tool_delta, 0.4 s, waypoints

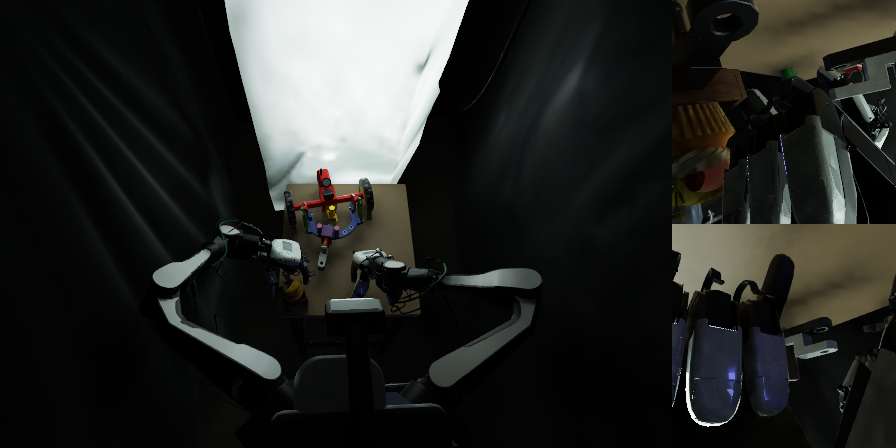R 70 1123 408, -76 60 -25, -4 -42 -91, 65, tips 47 118 64, 48 28 72, 27 74 -2, 39 71 -18, 48 69 -36. L -118 1111 408, 30 56 -77, 93 1 37, 74, tips 29 -130 65, 35 -25 75, 25 -74 9, 40 -72 -4, 57 -69 -15. Camera 1163, 1 87 49, 100 -1 0

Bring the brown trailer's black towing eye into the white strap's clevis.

R500500500500500500506t500499500i500501500r500500500l500500500 L508500507500500500506t500500500
